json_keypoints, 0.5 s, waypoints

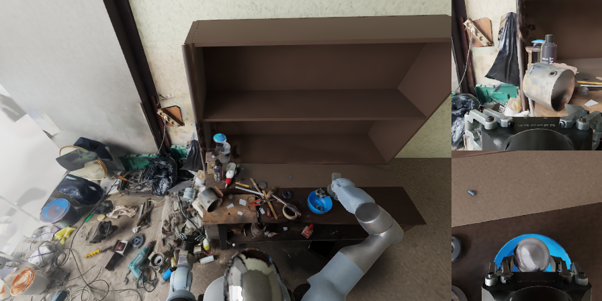R 581 -577 106, 37 -7 -93, -21 -98 -1, 58. L 426 220 118, 96 -14 -25, -14 -99 -1, 103. Camera -43 63 1283, 66 -3 -75, -5 -100 0
{"right": {"points": [537.1, -567.9, 217.5, 589.2, -539.0, 106.4, 572.6, -614.8, 106.0]}, "left": {"points": [311.5, 236.1, 148.1, 417.7, 158.7, 117.3, 435.3, 280.9, 118.3]}}

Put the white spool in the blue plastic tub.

{"right": {"points": [536.0, -573.4, 187.3, 584.1, -563.7, 76.2, 577.1, -600.1, 76.2]}}
